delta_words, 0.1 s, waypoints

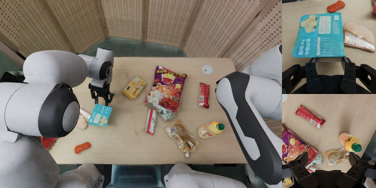R 348 615 211, 0 100 0, 36 0 -93, 85. L -233 863 274, -19 77 -61, -96 -3 27, 48. Camera 924, 0 93 36, 100 0 0

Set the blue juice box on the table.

R right 0 tipaway 0 open 1 L right 8 down 36 near 40 tipaway 1 cw 9 tipright 2 close 18
